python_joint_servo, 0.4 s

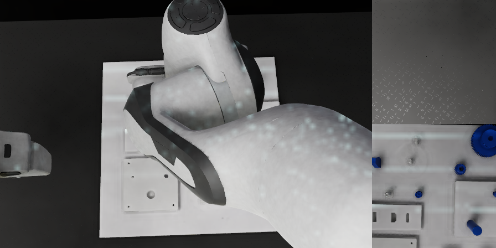R joints 50 6 -27 -134 4 139 65, 470 -53 198, 0 0 -100, 1 -100 0, 30. L joints -8 -5 16 -161 3 157 50, 371 298 132, 1 0 -100, 0 -100 0, 33. Camera 147 -23 1006, 32 -2 -95, -6 -100 0
right.servo_j([0.868, 0.104, -0.472, -2.344, 0.071, 2.434, 1.126])
right.gripper.move(0.030)
left.servo_j([-0.131, -0.081, 0.277, -2.815, 0.052, 2.739, 0.880])
left.gripper.move(0.033)

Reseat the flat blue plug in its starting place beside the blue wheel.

finish()
